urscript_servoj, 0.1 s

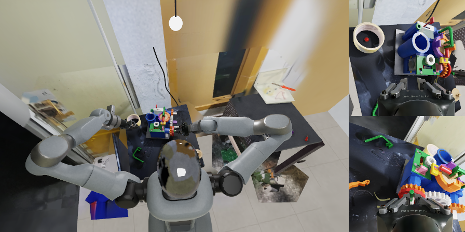R joints -134 -40 79 121 50 -13 -11, 427 -14 122, 31 66 -69, 89 5 45, 10. L joints 85 46 -25 -109 -150 41 13, 436 231 195, 22 -50 -84, -10 -87 49, 24. Camera -173 16 1247, 54 -3 -84, -8 -100 -2
servoj([-2.3458, -0.6933, 1.3868, 2.1131, 0.8731, -0.2318, -0.1977]) # right
rq_move(229) # right
servoj([1.4818, 0.8029, -0.4383, -1.9071, -2.6167, 0.7074, 0.2274]) # left
rq_move(194) # left

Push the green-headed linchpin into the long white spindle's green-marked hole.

servoj([-2.3556, -0.7000, 1.3832, 2.1035, 0.8662, -0.2264, -0.1933]) # right
rq_move(255) # right
rq_move(192) # left
